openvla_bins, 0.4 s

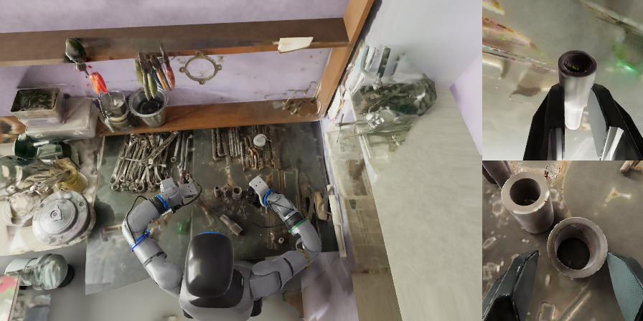R 49 136 1159, -50 -7 86, 72 -60 36, 54. L -251 176 1111, -4 52 85, 42 79 -46, 16. Camera 1119, 2 -49 -87

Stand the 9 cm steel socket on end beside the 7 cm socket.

130 127 124 128 128 128 169 142 117 127 144 156 110 0
